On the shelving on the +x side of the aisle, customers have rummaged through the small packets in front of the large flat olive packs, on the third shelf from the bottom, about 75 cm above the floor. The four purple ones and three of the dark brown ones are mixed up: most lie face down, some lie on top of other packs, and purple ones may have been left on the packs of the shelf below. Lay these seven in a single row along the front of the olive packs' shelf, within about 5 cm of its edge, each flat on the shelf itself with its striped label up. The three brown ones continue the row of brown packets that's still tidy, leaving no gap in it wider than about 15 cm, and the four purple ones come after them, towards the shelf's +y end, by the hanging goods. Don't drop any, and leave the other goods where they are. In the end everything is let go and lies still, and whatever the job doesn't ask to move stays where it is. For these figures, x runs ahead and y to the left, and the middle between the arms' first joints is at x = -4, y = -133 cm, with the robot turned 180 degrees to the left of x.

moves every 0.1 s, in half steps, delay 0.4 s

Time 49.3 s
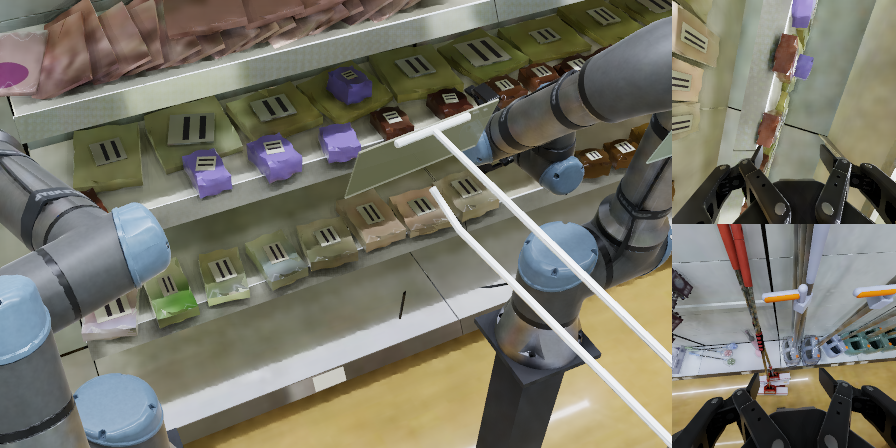C543 R452689317519587455408500461088 L571751607459514590486401509087

L500498500455516599500
L500498500472510564500
L500498500486506535500
L500498500493502518500
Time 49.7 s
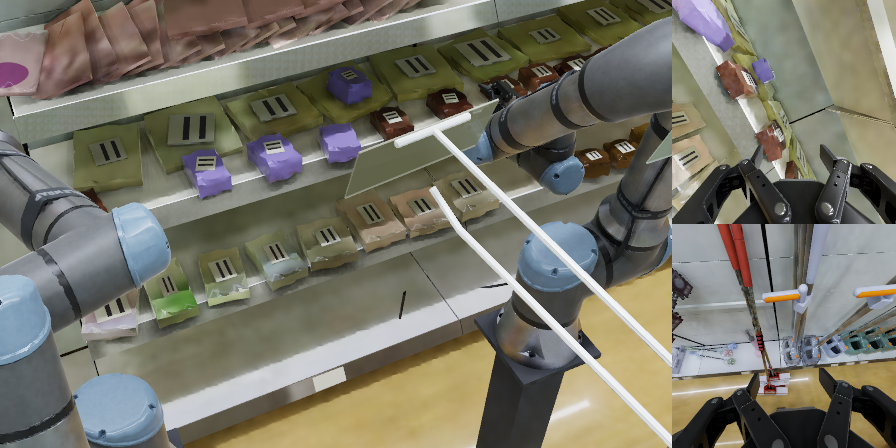C543 R452689317519587455408500461088 L571751607459514590548419534087

L500496500497502508500
L494496502498500506500
L478496505495502508500
L454492505489502515500
